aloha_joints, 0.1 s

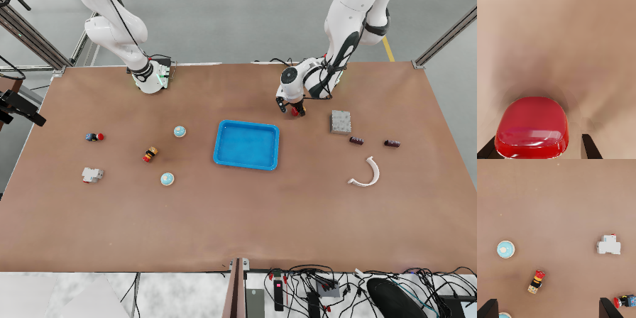R joints 2 -4 -3 -90 -1 94 4, 563 -545 521, 14 -2 -99, -8 -100 0, 88. L joints -23 8 -23 -161 22 142 4, 192 365 20, -14 40 -90, -94 -34 0, 71. Camera 816 24 948, -33 -1 -94, 0 100 -1
[-0.407, 0.134, -0.401, -2.804, 0.378, 2.485, 0.078, 0.81, 0.032, -0.063, -0.059, -1.572, -0.021, 1.640, 0.064, 1.00]

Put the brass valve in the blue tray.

[-0.398, 0.141, -0.398, -2.786, 0.379, 2.474, 0.083, 0.35, 0.032, -0.063, -0.059, -1.572, -0.021, 1.640, 0.064, 1.00]
